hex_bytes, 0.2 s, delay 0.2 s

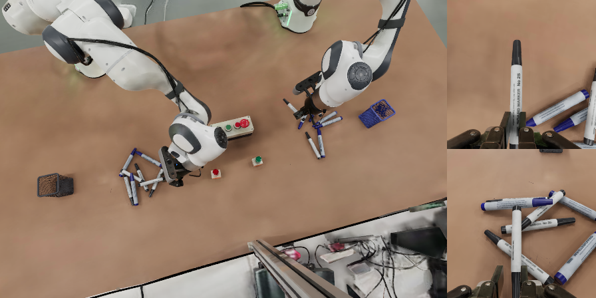R -236 907 139, -67 70 -23, -33 -1 94, 23. L 317 858 394, -10 98 15, 84 0 55, 13. Camera 951, 0 96 27, 100 0 0

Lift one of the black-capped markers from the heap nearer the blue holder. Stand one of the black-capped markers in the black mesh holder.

7FC7FF84F800800800BBA800800800800800800FF2
